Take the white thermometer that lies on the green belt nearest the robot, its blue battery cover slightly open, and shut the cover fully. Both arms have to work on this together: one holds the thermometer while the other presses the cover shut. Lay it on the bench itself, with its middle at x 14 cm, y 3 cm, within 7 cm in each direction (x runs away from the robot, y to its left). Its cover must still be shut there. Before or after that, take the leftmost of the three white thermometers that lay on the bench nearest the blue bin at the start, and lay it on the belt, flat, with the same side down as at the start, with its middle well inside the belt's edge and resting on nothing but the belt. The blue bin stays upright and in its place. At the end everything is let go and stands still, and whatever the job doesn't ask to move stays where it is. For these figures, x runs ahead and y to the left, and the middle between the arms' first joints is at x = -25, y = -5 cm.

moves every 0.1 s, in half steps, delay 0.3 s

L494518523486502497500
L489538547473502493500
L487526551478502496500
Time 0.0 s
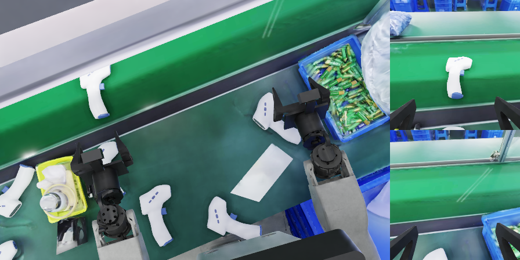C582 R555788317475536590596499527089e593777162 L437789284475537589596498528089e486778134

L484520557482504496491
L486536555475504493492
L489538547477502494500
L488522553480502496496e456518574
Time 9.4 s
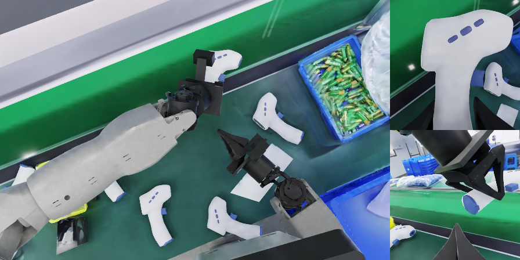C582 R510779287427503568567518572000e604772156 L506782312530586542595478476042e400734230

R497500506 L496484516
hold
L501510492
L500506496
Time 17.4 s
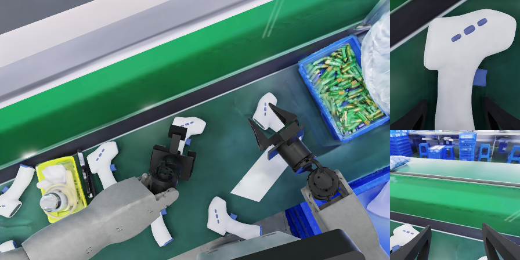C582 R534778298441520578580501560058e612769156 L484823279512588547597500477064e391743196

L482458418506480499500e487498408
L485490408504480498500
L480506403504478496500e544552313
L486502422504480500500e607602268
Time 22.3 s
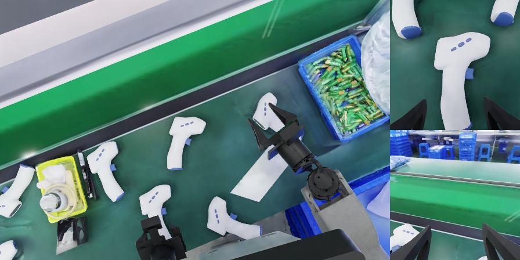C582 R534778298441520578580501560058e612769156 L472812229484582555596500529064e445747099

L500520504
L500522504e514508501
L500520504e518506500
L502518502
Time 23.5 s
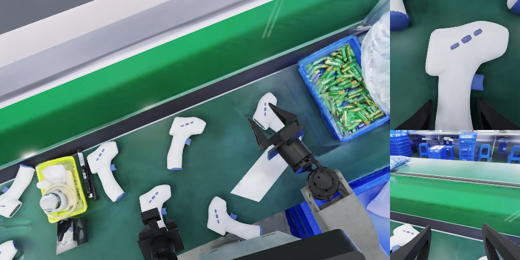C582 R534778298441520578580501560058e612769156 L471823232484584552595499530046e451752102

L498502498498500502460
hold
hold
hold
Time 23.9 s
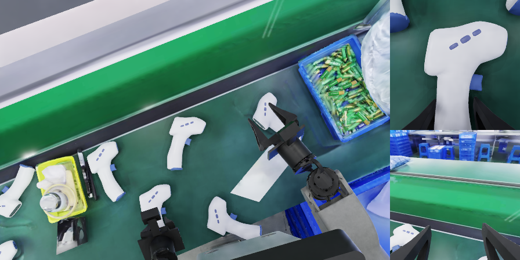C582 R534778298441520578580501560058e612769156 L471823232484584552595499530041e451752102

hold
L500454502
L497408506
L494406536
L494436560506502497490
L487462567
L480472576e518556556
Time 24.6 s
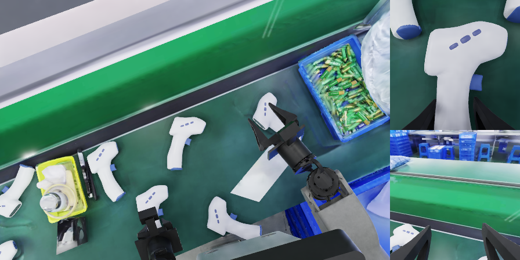C582 R534778298441520578580501560058e612769156 L470814232483585550596502530041e452753102

L482484581504502498490
L485492585
L488494559
L488492559
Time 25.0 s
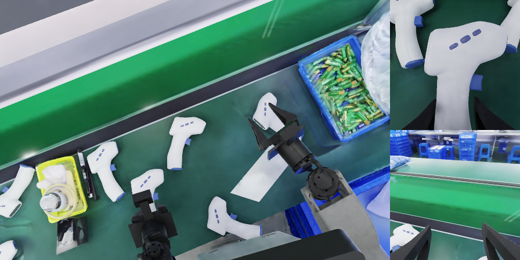C582 R534778298441520578580501560058e612769156 L467808242483585551596502528041e455759108

L487492565502502498490
L484496579
L483488563
L486488561506502501490
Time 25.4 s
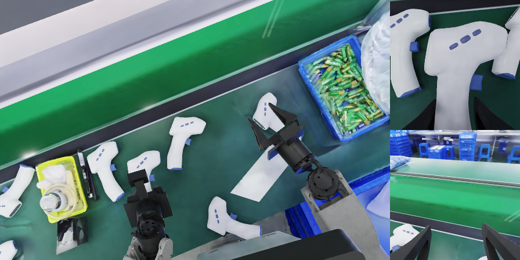C582 R534778298441520578580501560058e612769156 L465807253485584551596501527041e456768119

L487494565
L480498578
L480490560
L484488559504502502490e456510560
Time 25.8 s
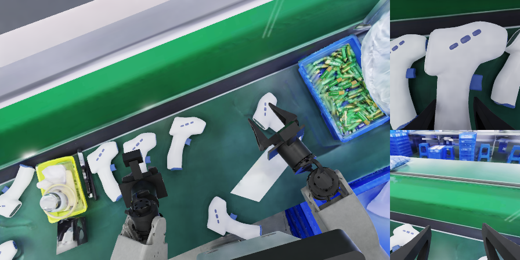C582 R534778298441520578580501560058e612769156 L462808266487585552596499526041e455775132

L487494563502504500490e449508569
L482498579
L473486562
L482486558504502500490e466502557
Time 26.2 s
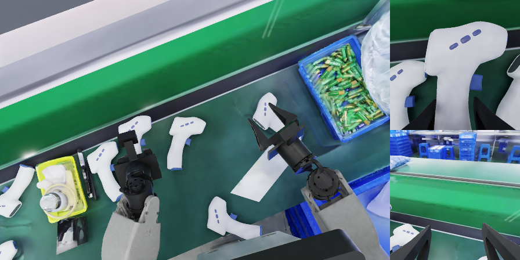C582 R534778298441520578580501560058e612769156 L460809277487585551597500525041e447778144

L487494563e457498566
L480498578
L475486562506500505490
L484486561e464492557
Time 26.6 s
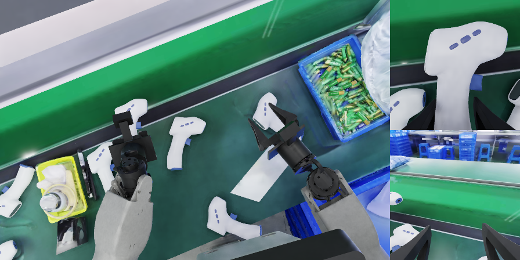C582 R534778298441520578580501560058e612769156 L457809288488585552597499523041e441779156

L487492567502504498490e457488566
L480498576
L468482561506498505490
L480484558e460482556
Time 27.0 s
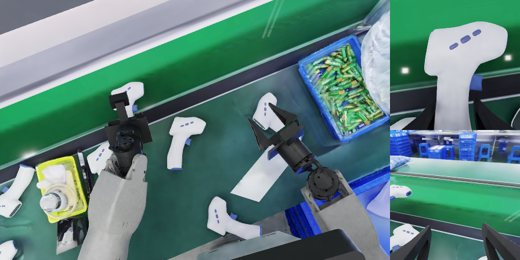C582 R534778298441520578580501560058e612769156 L455809300489585552598499521041e436779168

L487494565502504500490e453476565
L480500578
L465480563506498503490
L478498554e463476548
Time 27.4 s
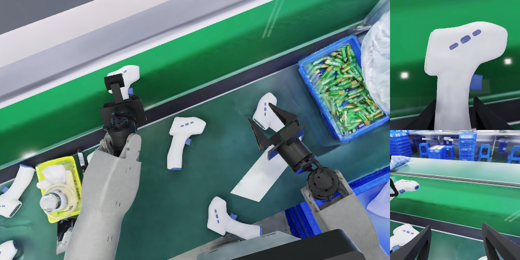C582 R534778298441520578580501560058e612769156 L452810311490585552598499520041e430777179

L493528552502502498490e461472550
L484544553
L469512543
L485508529506500503490e475480526
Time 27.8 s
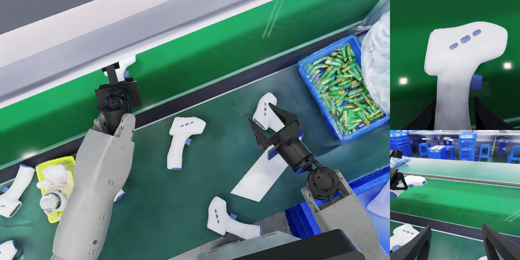C582 R534778298441520578580501560058e612769156 L448809322489583554598500521041e425774188

L505524515e472480515
L501530508
L481520510
L489516509
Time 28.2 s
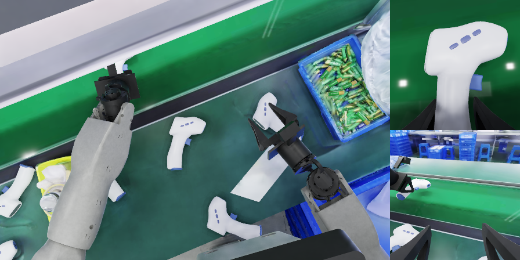C582 R534778298441520578580501560058e612769156 L447818328490584553598500518041e421771196

L499510510e483486512
L503508508e480484514
L495504508
L491504511
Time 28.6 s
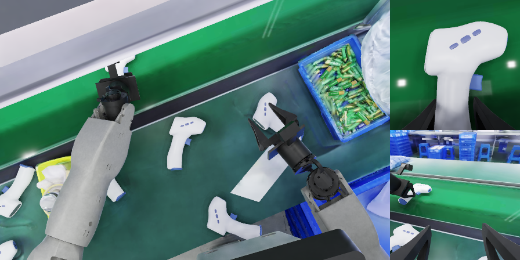C582 R534778298441520578580501560058e612769156 L445824329490584553598501519041e419769197

L495510508
L497504506
L498502504e487490507
L498502502e487490507
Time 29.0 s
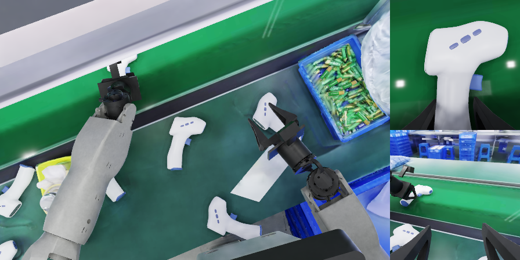C582 R534778298441520578580501560058e612769156 L446826329490584553598500518041e417768199

hold
hold
hold
hold
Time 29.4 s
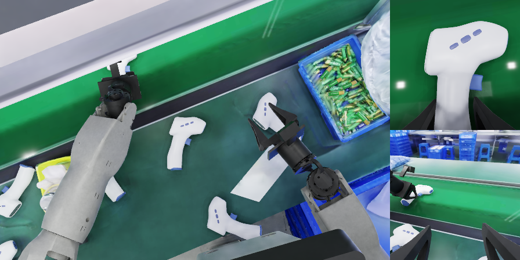C582 R534778298441520578580501560058e612769156 L446826330490584553598500518041e416767200

L500500500500498500525
L500502500500498500525
L500502500500500500523
L502500500500502500505
hold
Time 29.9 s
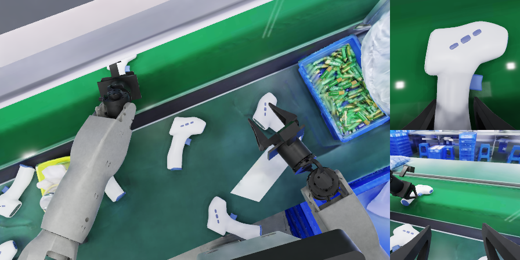C582 R534778298441520578580501560058e612769156 L445826330490584554598500519051e416767200

hold
hold
hold
hold
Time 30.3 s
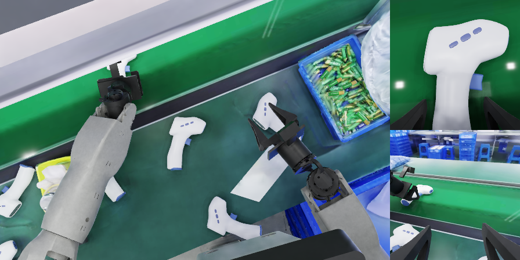C582 R534778298441520578580501560058e612769156 L446827330490584554598500519064e416767200

L502460480506500501500
L506420460512500501500
L511398449514500501500
L508408445514500503500
L508450463508500501500
L504488482
L496506498
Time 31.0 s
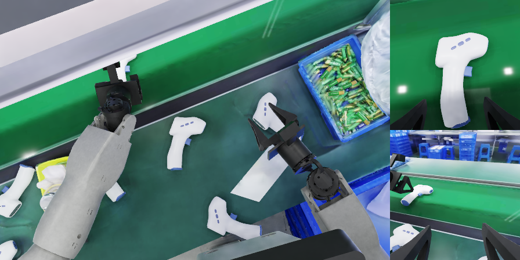C582 R534778298441520578580501560058e612769156 L447810324488579560598500518064e411765193

hold
hold
hold
hold
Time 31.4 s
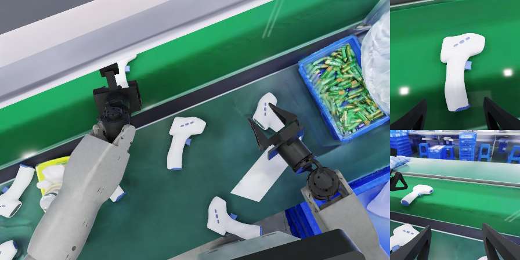C582 R534778298441520578580501560058e612769156 L447806321488578562598501518064e409763188

hold
hold
hold
hold
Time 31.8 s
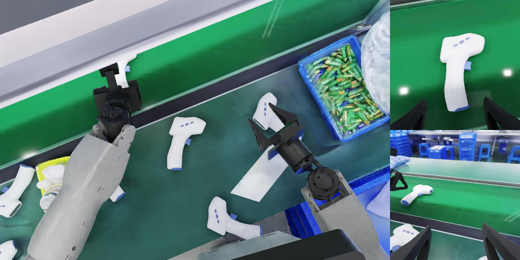C582 R534778298441520578580501560058e612769156 L447806321488578562598500518064e409763188

hold
hold
hold
hold
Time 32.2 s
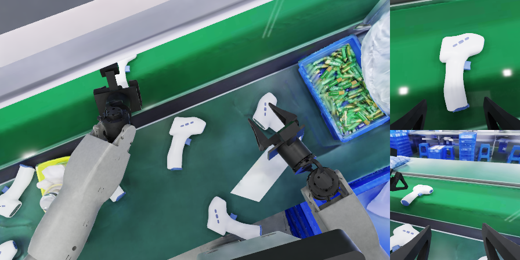C582 R534778298441520578580501560058e612769156 L447806321488578562598500518064e409763188

hold
hold
hold
hold
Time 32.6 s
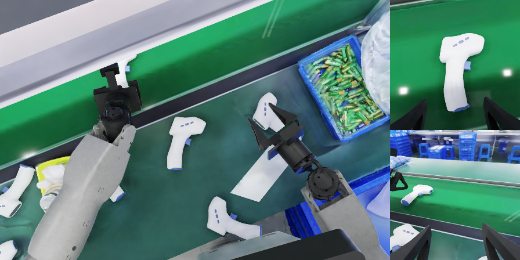C582 R534778298441520578580501560058e612769156 L447806321488578562598500518064e409763188

done
